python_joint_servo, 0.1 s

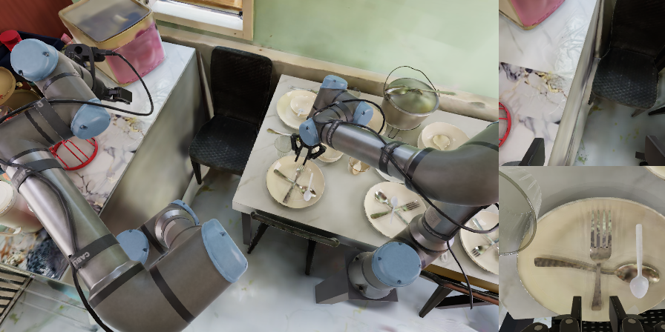R joints -55 -100 -111 -72 115 56, 383 -142 121, -40 21 -89, -42 -91 -3, 28. L joints -45 -54 -109 -85 72 39, 378 449 419, 49 1 -87, 2 -100 0, 87. Camera -177 30 1049, 49 2 -87, 5 -100 0
right.servo_j([-0.959, -1.747, -1.932, -1.264, 2.016, 0.982])
right.gripper.move(0.028)
left.servo_j([-0.793, -0.950, -1.911, -1.476, 1.254, 0.688])
left.gripper.move(0.087)

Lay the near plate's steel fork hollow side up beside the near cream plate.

right.servo_j([-0.925, -1.726, -1.991, -1.254, 2.056, 1.026])
right.gripper.move(0.027)
